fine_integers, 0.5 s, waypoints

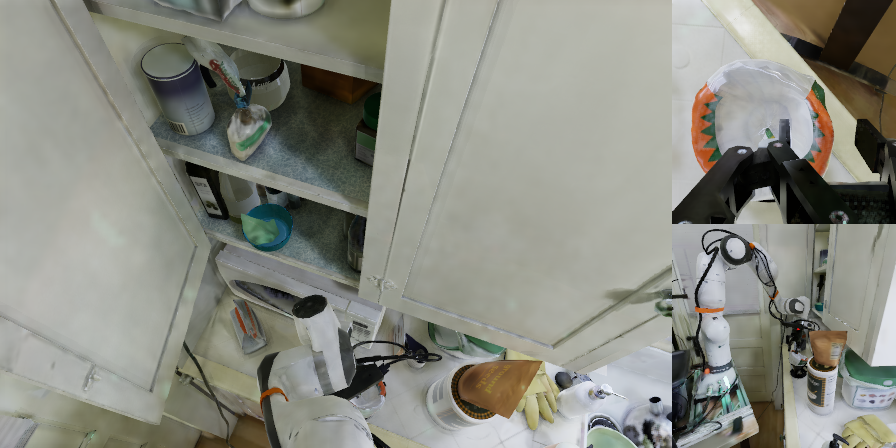R 416 -39 156, -36 -18 -92, -40 92 -2, 48. Camera 245 9 1252, 51 -6 -85, -11 -99 1
41581,-3880,15604,5544,-26824,1507,4794

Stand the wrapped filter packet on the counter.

41896,-3970,15041,5226,-27082,1594,0
